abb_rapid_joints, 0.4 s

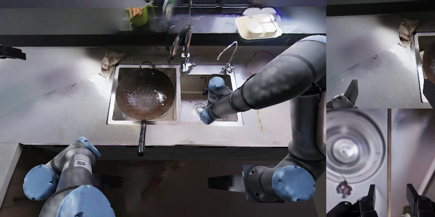R joints -53 -133 -123 -26 87 20, 430 -314 39, -13 -17 -98, 29 -95 12, 45. L joints -46 -53 -110 -84 70 40, 375 503 656, 51 2 -86, -2 -100 -3, 87. Camera 1 3 1085, 40 1 -92, 0 -100 -1
T_ROB_R: MoveAbsJ [-53.3,-132.6,-123.0,-26.2,86.7,19.5], vmax, fine, tool0;
T_ROB_R: g_MoveTo 44.8;
T_ROB_L: MoveAbsJ [-45.8,-52.8,-109.6,-83.6,70.1,40.3], vmax, fine, tool0;
T_ROB_L: g_MoveTo 87.3;

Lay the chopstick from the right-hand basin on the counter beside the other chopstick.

T_ROB_R: MoveAbsJ [-53.3,-133.2,-123.0,-25.6,86.8,19.5], vmax, fine, tool0;
T_ROB_R: g_MoveTo 17.5;
